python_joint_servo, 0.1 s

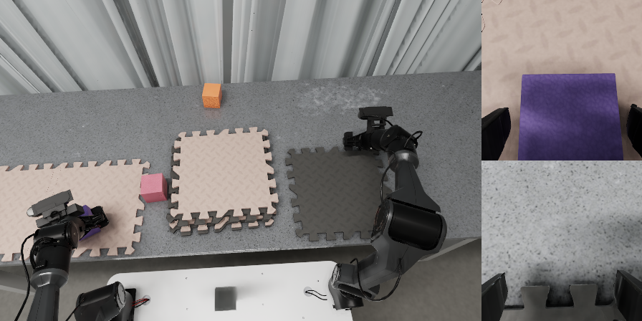R joints -26 94 -65 23 33 -34, 404 -432 44, 58 -2 -81, -4 -100 0, 87. L joints 14 52 -29 7 40 -15, 195 390 46, 52 22 -83, 40 -92 0, 99. Camera -104 -34 795, 52 -2 -85, -7 -100 -2
right.servo_j([-0.448, 1.645, -1.142, 0.405, 0.577, -0.598])
right.gripper.move(0.087)
left.servo_j([0.252, 0.902, -0.509, 0.119, 0.692, -0.259])
left.gripper.move(0.099)

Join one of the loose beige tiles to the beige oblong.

left.servo_j([0.254, 0.903, -0.508, 0.112, 0.692, -0.253])
left.gripper.move(0.100)
